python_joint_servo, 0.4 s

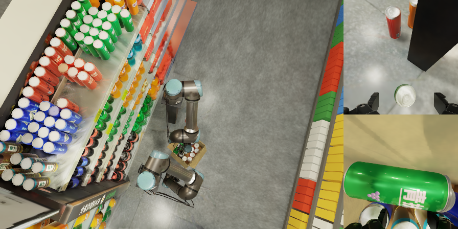R joints -163 45 48 -179 -97 -59, -204 -9 176, 13 -3 -99, -22 -97 0, 65. L joints -101 42 76 -193 -106 -45, -169 295 236, 30 22 -93, 60 -80 0, 87. Camera -128 179 2610, 6 -21 -98, -96 -27 0
right.servo_j([-2.837, 0.787, 0.833, -3.128, -1.688, -1.038])
right.gripper.move(0.065)
left.servo_j([-1.763, 0.734, 1.325, -3.367, -1.854, -0.793])
left.gripper.move(0.087)

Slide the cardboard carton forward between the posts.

right.servo_j([-2.903, 0.794, 0.879, -3.188, -1.705, -1.184])
right.gripper.move(0.066)
